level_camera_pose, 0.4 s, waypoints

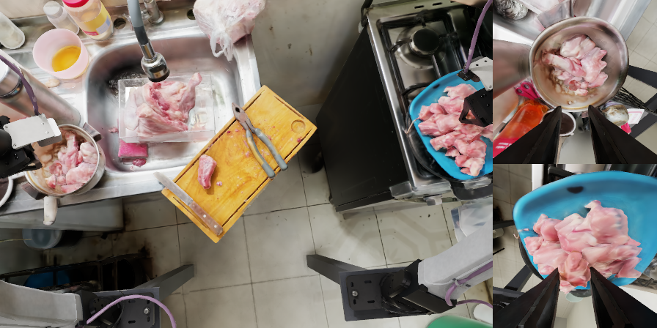R 483 643 251, 0 100 -1, 91 0 42, 39. L -449 630 154, 1 100 -2, 54 -2 -84, 36. Camera 769, -1 98 22, 100 1 0
R621661313500600499591500542039 L388658288501600498554498416036

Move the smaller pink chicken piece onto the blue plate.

R621660313500600499591501542035
